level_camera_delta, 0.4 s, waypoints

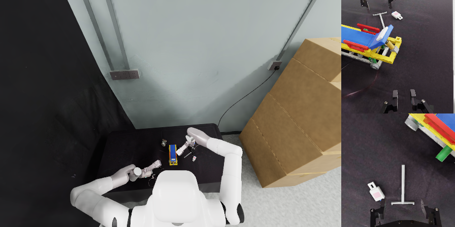R 145 1122 559, 0 100 0, -61 0 79, 67. L -93 1128 388, 71 64 30, 39 0 -92, 24. Camera 1181, -2 74 67, 100 3 0

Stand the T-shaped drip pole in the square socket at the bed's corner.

R499500500500501501447 L500500500500500500501
